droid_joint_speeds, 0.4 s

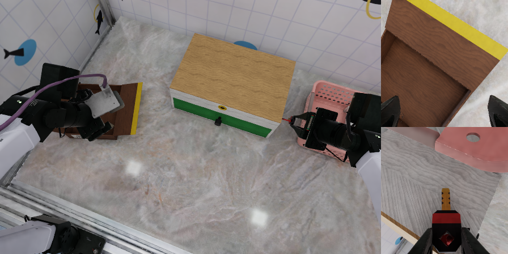R joints 6 119 95 -34 -29 92, 505 -177 128, 42 53 -74, -85 -5 -52, 23. L joints 7 80 58 -42 7 47, 328 331 140, 45 -6 -89, -58 -77 -24, 72. Camera 144 0 753, 36 14 -92, 35 -94 0

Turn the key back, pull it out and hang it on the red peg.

[0.04, 0.01, 0.02, -0.03, -0.01, 0.00, 0.91, 0.00, 0.00, 0.00, 0.00, 0.00, 0.00, 0.22]
